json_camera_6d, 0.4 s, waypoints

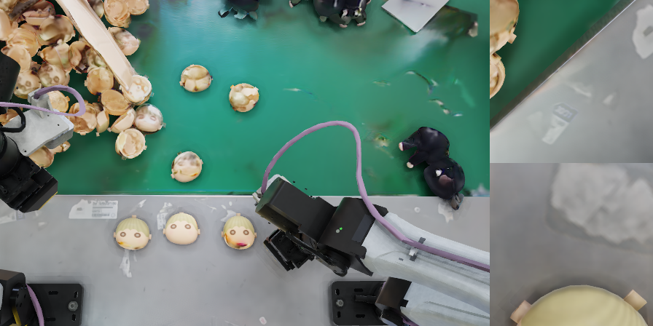R 79 117 838, -19 12 97, 74 -63 22, 54. L -321 18 726, -6 28 96, 75 65 -14, 68. Camera 849, 6 -28 -96
{"right": {"position": [0.079, 0.117, 0.838], "rotation": [-0.641, -0.767, -0.035, 0.743, -0.631, 0.223], "gripper": 0.054}, "left": {"position": [-0.321, 0.018, 0.726], "rotation": [0.658, -0.710, 0.252, 0.751, 0.646, -0.140], "gripper": 0.068}}

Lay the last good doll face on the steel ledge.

{"right": {"position": [0.079, 0.109, 0.810], "rotation": [-0.638, -0.769, -0.052, 0.743, -0.631, 0.223], "gripper": 0.070}, "left": {"position": [-0.321, 0.018, 0.726], "rotation": [0.659, -0.709, 0.251, 0.750, 0.647, -0.140], "gripper": 0.070}}
